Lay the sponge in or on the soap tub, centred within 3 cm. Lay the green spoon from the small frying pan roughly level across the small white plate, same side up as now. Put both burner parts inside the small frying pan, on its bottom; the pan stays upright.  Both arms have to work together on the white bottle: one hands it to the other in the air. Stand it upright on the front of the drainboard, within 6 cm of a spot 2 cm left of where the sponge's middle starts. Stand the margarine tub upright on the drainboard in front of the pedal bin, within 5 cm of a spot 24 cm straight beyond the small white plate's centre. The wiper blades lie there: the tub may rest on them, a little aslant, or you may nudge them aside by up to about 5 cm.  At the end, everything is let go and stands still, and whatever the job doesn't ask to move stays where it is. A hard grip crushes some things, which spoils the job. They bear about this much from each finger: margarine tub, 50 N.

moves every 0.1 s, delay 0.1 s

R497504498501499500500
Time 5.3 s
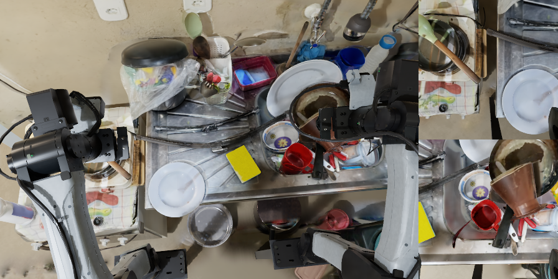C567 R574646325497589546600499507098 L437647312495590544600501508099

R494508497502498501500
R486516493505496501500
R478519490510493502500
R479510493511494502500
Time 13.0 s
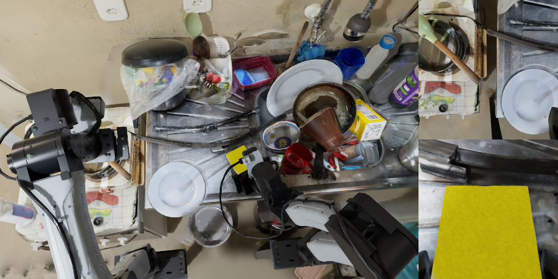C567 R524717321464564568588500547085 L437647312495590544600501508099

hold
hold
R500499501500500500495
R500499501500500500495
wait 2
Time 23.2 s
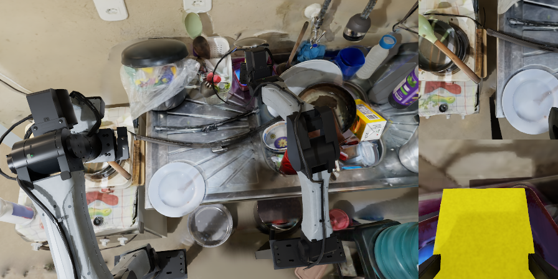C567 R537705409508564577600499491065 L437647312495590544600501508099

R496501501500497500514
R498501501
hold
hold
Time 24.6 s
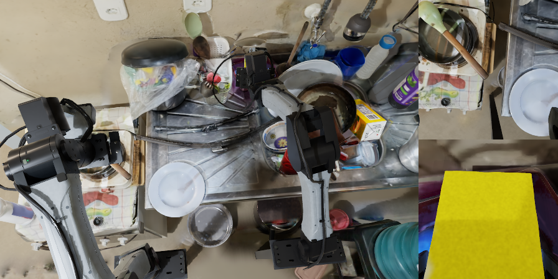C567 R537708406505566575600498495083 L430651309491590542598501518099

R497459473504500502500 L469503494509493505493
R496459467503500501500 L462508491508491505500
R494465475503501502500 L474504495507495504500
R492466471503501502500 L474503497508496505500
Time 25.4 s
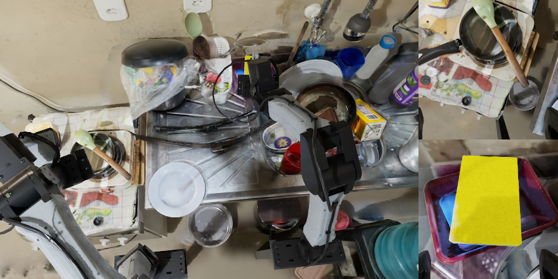C567 R536696391502565576600500497083 L410660300477587544591504541092

R500474462503501500500 L469502497508494506492
R501477453502500500500 L461506492508491506500
R500477464 L471502496507495506500
R500475470505498502514 L471502497508495506500
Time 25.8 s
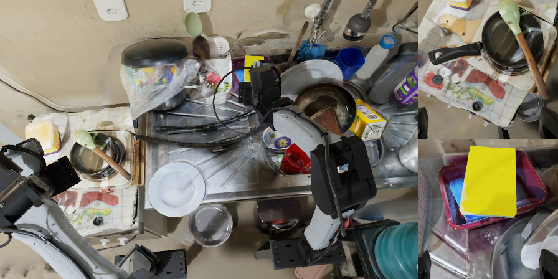C567 R535692380500565576600500500083 L400663297469584544586504551085

R501479470506496502514 L467504497508494506500
R500483464506492503508 L459508492508491506500
R498481472506492503500 L467505496507494506500
R495478476508489504500 L466507498507494506492
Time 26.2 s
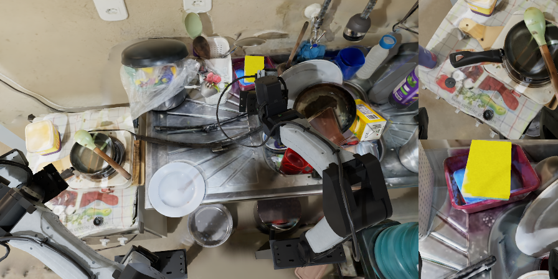C567 R537689372497563578600501503097 L391666293461581544579505561085

R495479475509487505500 L463508497507493506492
R495483468509484505500 L456511493507490505500
R497483477508488504500 L466507497506493504500
R496480478509487504500 L466506497507492505500
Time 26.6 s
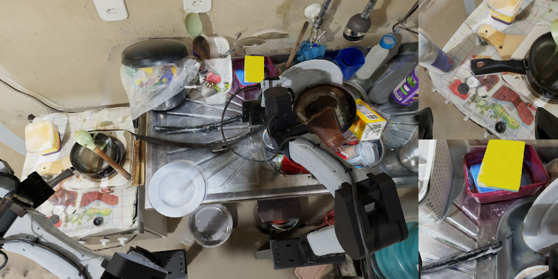C567 R537687364486559579599505514097 L381670289455578543573505568078

R495481476510485505500 L464507496507491506500
R496484469510483505500 L456511491508488505500
R496483476509486504500 L466508494507491504500
R493482477510485505500 L464507494507491505492
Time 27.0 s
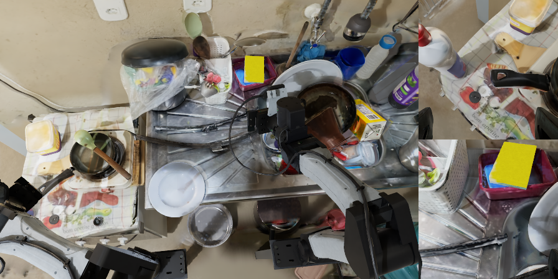C567 R537686358476555580597507524097 L372673286449576541567505574078

R493483474510484505500 L462505494507490506492
R495485467510482505500 L455509490508487506500
R493484475508485504500 L466508493506490504500
R492483471510482505500 L465507491506490505500
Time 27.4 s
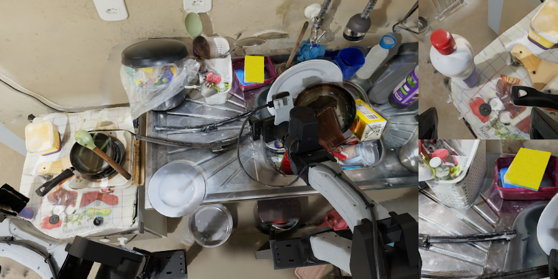C567 R538683351462548580592510538097 L361678283443572538558503582071

R491485464511479506500 L461506489506488506500
R494489465509482505500 L465506489505489506500
R491485462511479505500 L471504491504491505500
R489483458512476506500 L476500494503493506500
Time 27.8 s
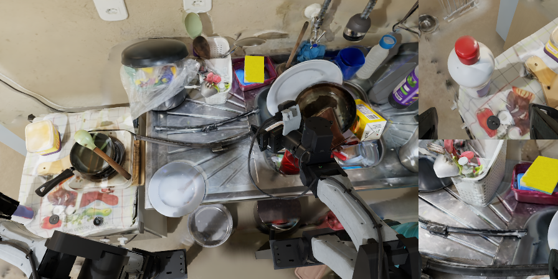C567 R538681344449540576585511551097 L353681280438570535550500587071

R491485450513473507500 L482498495503495505500
R490484446513470507500 L486499496502496504500
R487488458510476505500 L490498496501497503500
R486490458509476505500 L491498497501497502500
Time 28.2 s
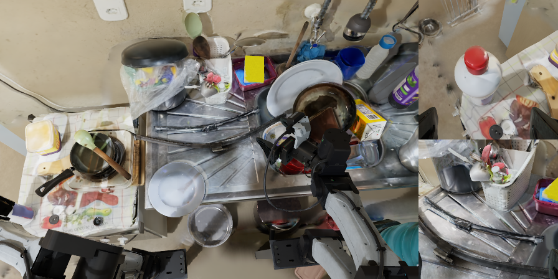C567 R540676334433528569574510567097 L350681280435568535547500588071

R487495458507477505500 L492499497501497502500
R490497458507479505500 L492499497501497502500
R491499466504483504500 L493498497
R490500468503485503500 L495498498
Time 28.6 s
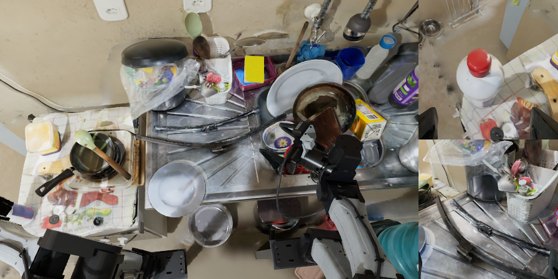C567 R539673326422519559561505579097 L348682279434567534546500589071

R491501471502486503500 L497499499
R493502471501488503500
R493504472499489503500
R493506474498490504500
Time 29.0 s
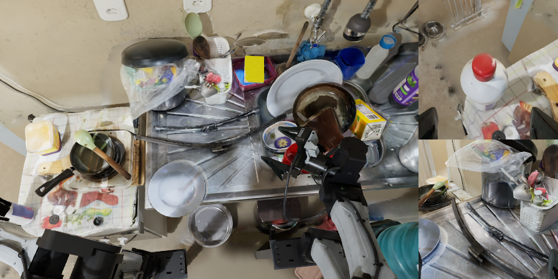C567 R539671321416515552553501585097 L347681279433566534545500589071

R493507476497491503500
R494507477497491503500
R495506477498491503500
R495504479498492503500
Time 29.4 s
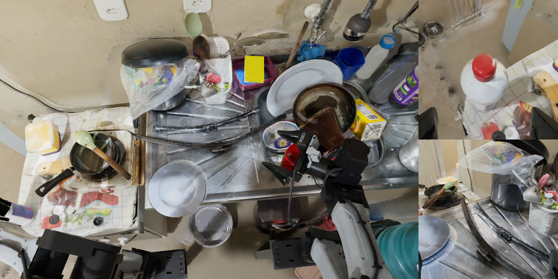C567 R538671318413513547548500588097 L347681279433566534545500589071

R494503482497494503500
R494502485497495503500
R495502487497496503500
R495502488497497503500
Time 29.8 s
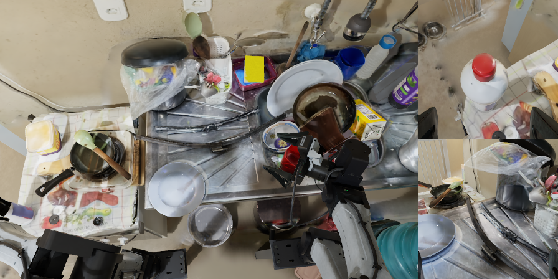C567 R538671316411512545545500589097 L347681279433566534545500589071

R495502488497497503500
R496504490496498502500
R497505493495498502500
R498505496495499502500
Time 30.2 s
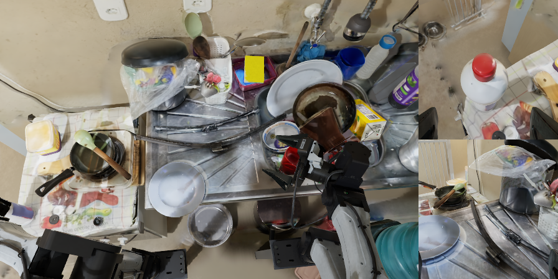C567 R538671314410511543543500590097 L347681279433566534545500589071

R499503498497499501500
R500502499
hold
hold
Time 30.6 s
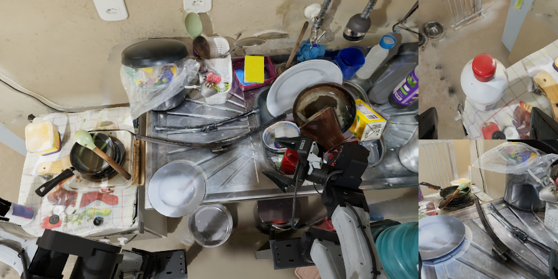C567 R537672313410511541542504591097 L347681279433566534545500589071

hold
R500499502
R500499502
R501498502
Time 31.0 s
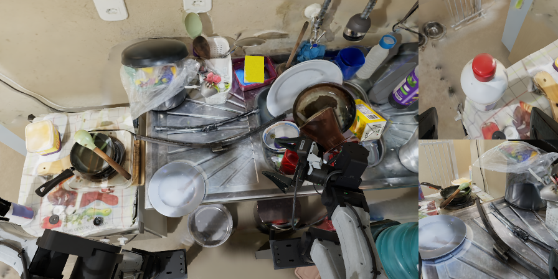C567 R537672313410512541542504591097 L347681279433566534545500589071

R501498501
R500497501
R500497501
R500497501
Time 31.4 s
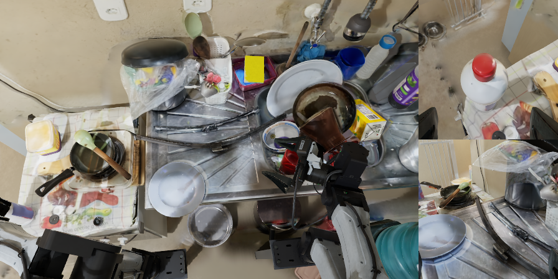C567 R537672313410512541542504591097 L347681279433566534545500589071

R500497501
R500497501
R500498501
R500498501
R500498501
R501498501 L497503502
R501498501 L493505503
L483512508
L474513512
L475504512501500504500
L474498513501500506500
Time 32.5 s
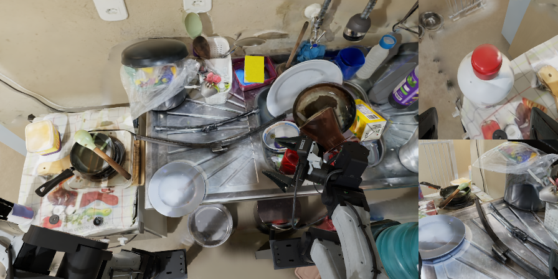C567 R537672313410512541542503591097 L345688279436570533545499589071

L476493513502500507500
L475494515502500506500
L479497515502501505500
L483496515502501505500
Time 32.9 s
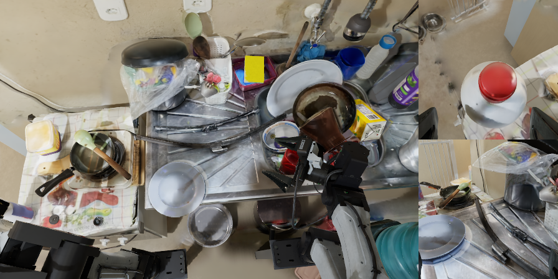C567 R537672313410512541542503591097 L338693280436570532544500590071

L485494514502501505500
L486492514502501505500
L486492514502501505500
L489491512502501505500
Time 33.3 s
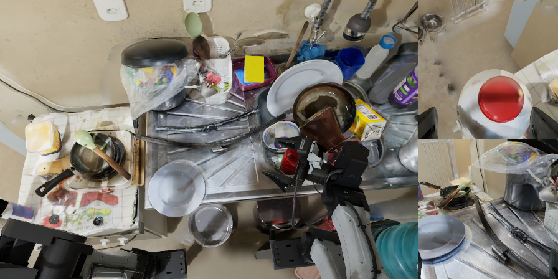C567 R537672313410512541542503591097 L336695282435569532544500590071

L490492512502501504500
L489492513502501504500
L490492512502501504500
L492492512502501504490
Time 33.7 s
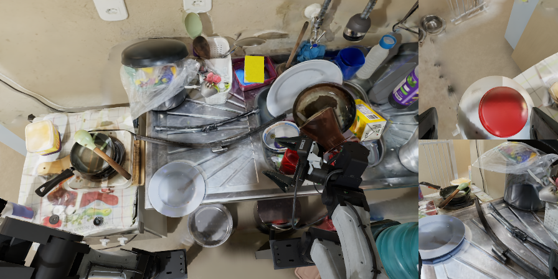C567 R537672313410512541542503591097 L334696282435569532544500590071

L494490511501501504490
L494490510501501504494
L494490510501501503500
L494490510502501503500
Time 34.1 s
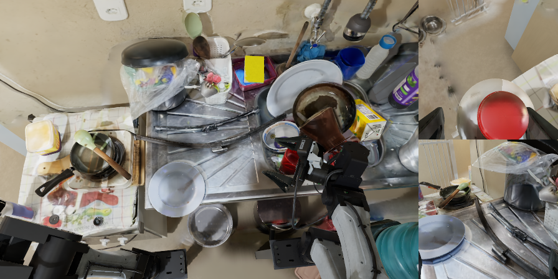C567 R537672313410512541542503591097 L333696283435569532544500590061

L495491509501501503500
L498495505501501502493
L499498502500500501493
hold
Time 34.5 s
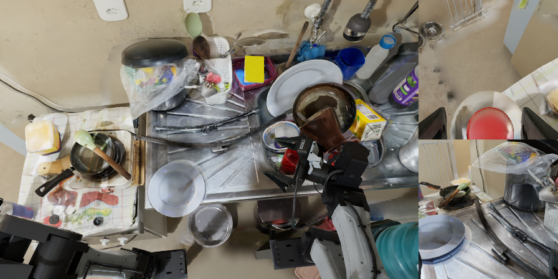C567 R537672313410511541542503591097 L332694285433567533545500589056

hold
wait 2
L500500500500500500493
L500500500500500500493
hold
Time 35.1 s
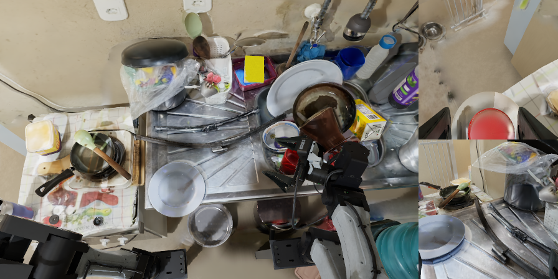C567 R537672313410511541542503591097 L332694285433566533544500590050

hold
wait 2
L500500500500500500493
L500500500500500500493
hold
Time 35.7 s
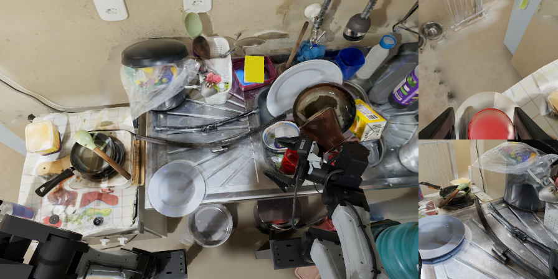C567 R537672313410511541542503591097 L332694285433566533544500590043

hold
hold
hold
L500500500500500500460
L500500500500500500460
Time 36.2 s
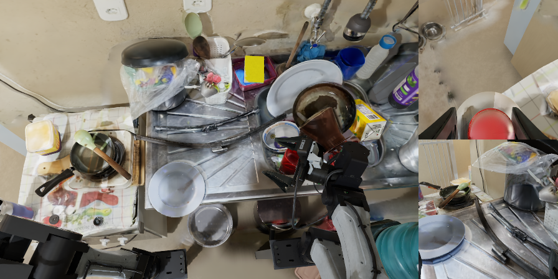C567 R537672313410511541542503591097 L332694285433566533544500590035

L500500499500500500474
L500500499500500500474
L500500499500500500474
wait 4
L500499499
L500497499
L500492499
L500486499
L500475499
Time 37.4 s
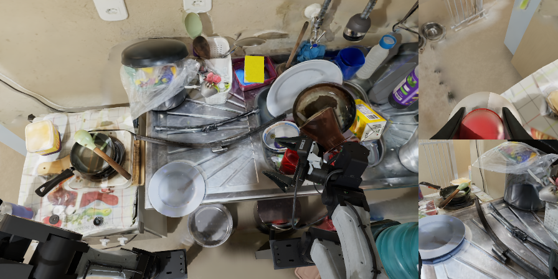C567 R537672313410512541542503591097 L332694285433567533544500590027

L499464500
L498447500
L496431501502500505490
L494410502503500508490
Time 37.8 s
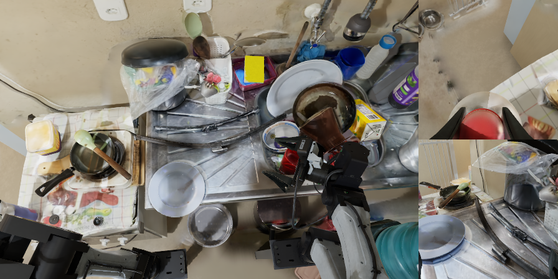C567 R537672313410512541542503591097 L334693284439573530544499590027

L493417502504501510490
L495408502504501511490
L499426501504501511490
L506418504504502510490
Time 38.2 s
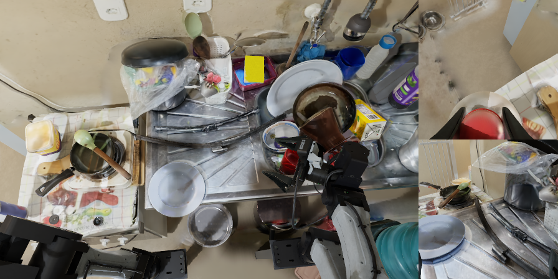C567 R537672313410512541542503591097 L331679285439573530544499590027

L509409507504503510490
L508415506504502510490
L505428506505502512490
L517437516504505511490
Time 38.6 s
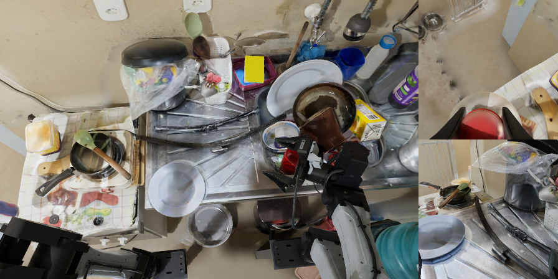C567 R537672313410512541542503591097 L331666285439573530544499590027

L531436526504509508490
L528434525504508509490
L519433518506506513490
L520434517507506514490
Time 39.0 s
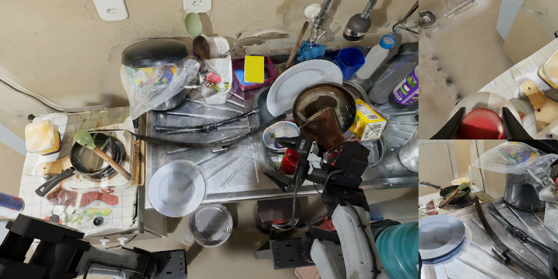C567 R537672313410512541542503591097 L336663291444576532549499587027

L527435521507508513490
L534432527507510513490
L529433524507509513490
L522435517508507514490
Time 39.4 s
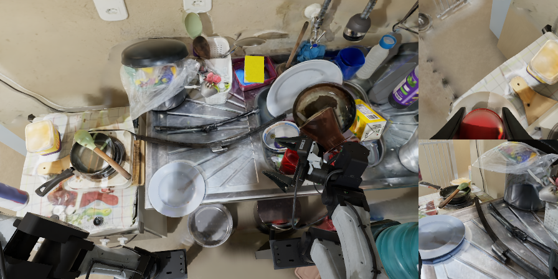C567 R537672313410512541542503591097 L342660297446577535554499584027

L525435515508507514490
L533436519508509513490
L540434523508511513490
L534437519508510513490
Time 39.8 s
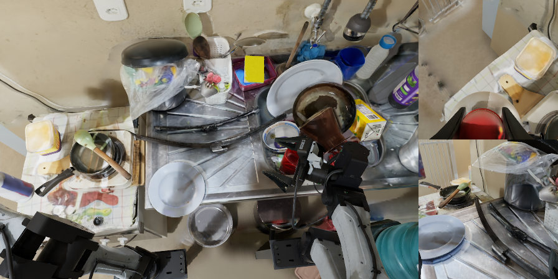C567 R537672313410512541542503591097 L348656302448576539559499581027

L537440514509511513490
L541443510509512513490
L549446511509514512490
L542453510508513511490
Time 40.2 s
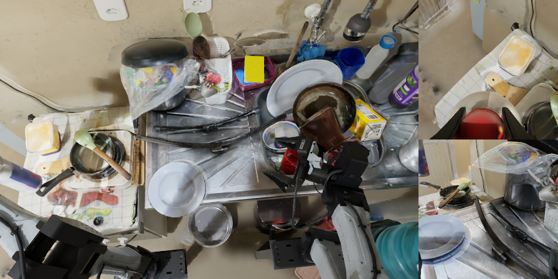C567 R537672313410512541542503591097 L356650307450575544565499576027

L545460509508515509490
L547467507507515508490
L553470506507517508490
L547468506507515509490
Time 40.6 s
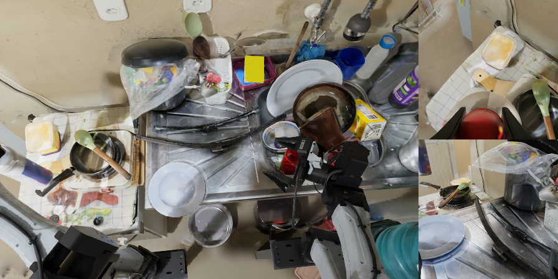C567 R537672313410512541542503591097 L368647309454574549572498569027

L548465507509516509490
L549466506509517509490
L554469506509518508490
L546470506508516508490
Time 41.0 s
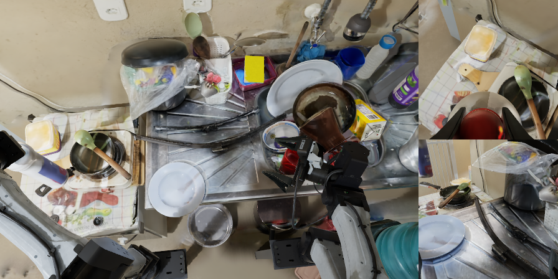C567 R537672313410512541542503591097 L380646311460573555580498560027

L548471506508516507490
L549473506508517507490
L555475505508518507490
L547475503509516506490
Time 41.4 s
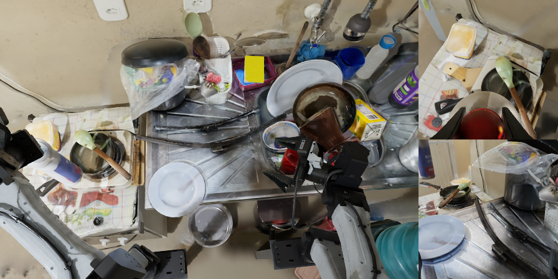C567 R537672313410512541542503591097 L390645312466573559586499552027

L548475503509516506490
L548476504509516506490
L554477505509518505490
L545478503509515505490
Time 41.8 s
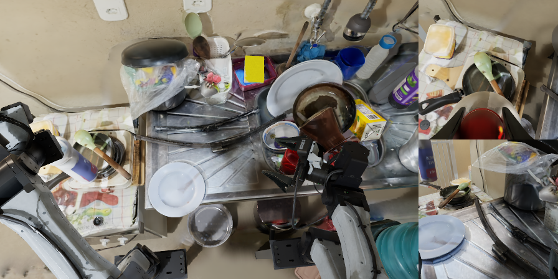C567 R537672313410512541542503591097 L405644314475572564592498538027

L545478501509514504490
L547479501509515504490
L553480502509517504490
L542480500508513504490
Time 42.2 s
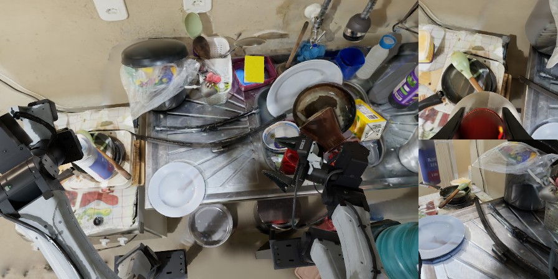C567 R537672313410512541542503591097 L418643316484572567597498525027

L541481499508512503490
L542481500509512503490
L548482500509513503490
L536482498509510502490
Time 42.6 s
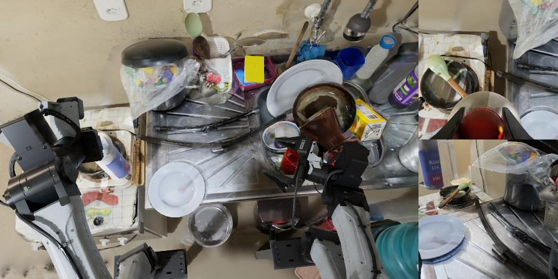C567 R537672313410512541542503591097 L431643317493572569599499511027

L534482498509509501490
L536483499509509501490
L545484500509513502490
L538483499510511500490
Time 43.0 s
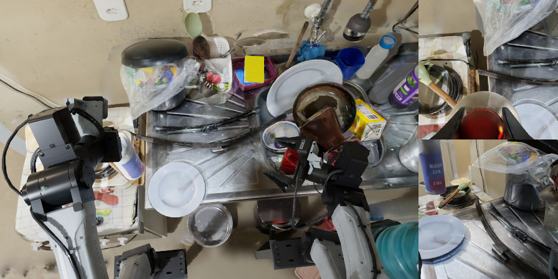C567 R537672313410512541542503591097 L443644318501573568600500499027

L535482499511510500490
L535483500511510500490
L543483501511512500490
L535481502512510499490
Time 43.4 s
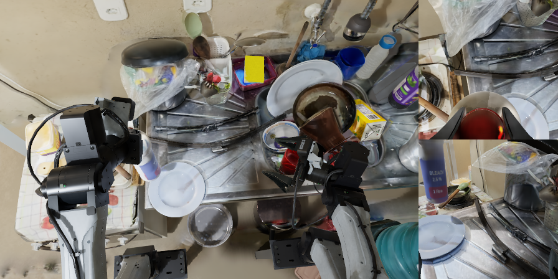C567 R537672313410512541542503591097 L456645318510574566599499485027

L533479504513509498490
L534479506513510498490
L543479508514513498490
L535479508513510497490
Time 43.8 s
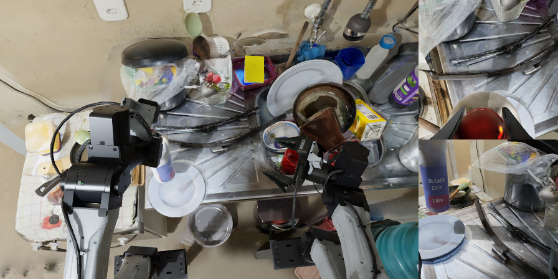C567 R537672313410512541542503591097 L465647318517575564597500475027

L535481510512510496490
L537484512511510496490
L545485512511513496490
L537483511511510495490
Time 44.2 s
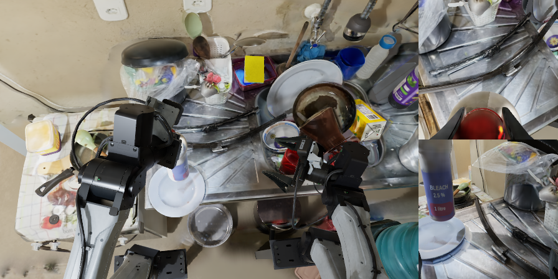C567 R537672313410512541542503591097 L479647318527574562592500460027

L537481511511510495490
L539481511511511494490
L548481511511514494490
L537477510512510493490
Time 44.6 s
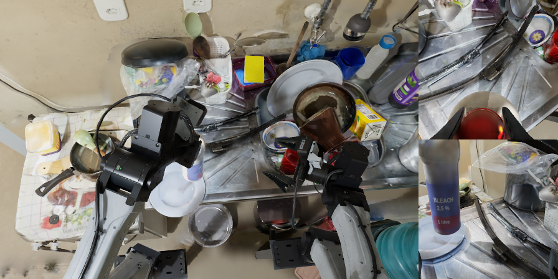C567 R537672313410512541542503591097 L490650319534575557586500449027

L538474510513511492490
L542470510513512491490
L549471510512514491490
L544470510512513491490
